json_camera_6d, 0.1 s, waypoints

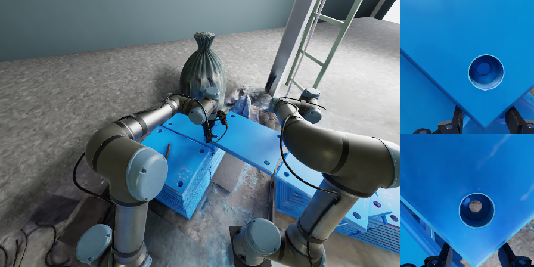R 531 22 1016, -6 70 71, -19 -71 68, 54. L 38 28 975, -3 70 71, 20 70 -68, 50. Camera 1236, 1 -68 -73
{"right": {"position": [0.531, 0.022, 1.016], "rotation": [-0.981, 0.093, -0.172, -0.186, -0.705, 0.684], "gripper": 0.054}, "left": {"position": [0.038, 0.028, 0.975], "rotation": [0.978, -0.123, 0.166, 0.204, 0.703, -0.681], "gripper": 0.050}}

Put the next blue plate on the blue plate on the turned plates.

{"right": {"position": [0.536, 0.024, 1.011], "rotation": [-0.973, 0.101, -0.208, -0.218, -0.700, 0.680], "gripper": 0.020}, "left": {"position": [0.052, 0.030, 0.970], "rotation": [0.973, -0.147, 0.178, 0.230, 0.700, -0.676], "gripper": 0.014}}
